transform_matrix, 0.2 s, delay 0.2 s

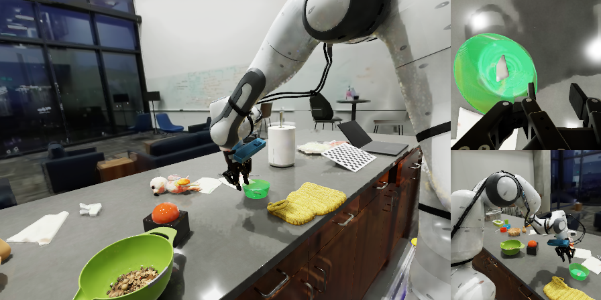R 587 -85 69, -1 -24 -97, 0 97 -24, 42. Camera 15 488 410, 73 -64 -23, -67 -74 -7
matrix: -1.000 -0.003 -0.012 0.587 0.000 0.970 -0.243 -0.085 0.013 -0.243 -0.970 0.069; gripper: 0.042

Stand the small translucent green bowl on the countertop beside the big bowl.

matrix: -1.000 0.026 -0.014 0.588 0.029 0.954 -0.298 -0.111 0.006 -0.298 -0.954 0.029; gripper: 0.041
